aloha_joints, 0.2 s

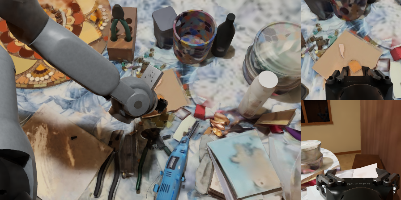R joints -82 79 30 114 9 -24 -7, 540 -212 157, 95 16 -26, 16 -99 -2, 102. L joints 150 29 -66 -116 -132 -8 -46, 423 303 20, 43 10 -90, 22 -98 0, 36. Camera 113 17 993, 28 29 -92, 72 -69 0
[2.625, 0.512, -1.155, -2.018, -2.295, -0.148, -0.796, 0.35, -1.427, 1.382, 0.527, 1.991, 0.159, -0.420, -0.122, 1.00]

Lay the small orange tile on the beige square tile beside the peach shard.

[2.625, 0.512, -1.155, -2.018, -2.295, -0.148, -0.796, 0.49, -1.427, 1.382, 0.527, 1.991, 0.159, -0.420, -0.122, 1.00]
